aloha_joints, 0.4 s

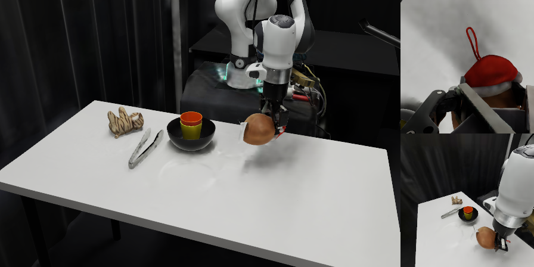R joints 28 16 -4 -131 -1 145 72, 484 225 131, 0 0 -100, 73 68 0, 63. Camera 1596 388 756, -81 -29 -51, -35 94 1
[0.490, 0.271, -0.064, -2.281, -0.015, 2.531, 1.263, 0.74]

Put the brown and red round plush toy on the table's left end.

[0.581, 0.290, -0.036, -2.276, -0.021, 2.542, 1.440, 0.27]
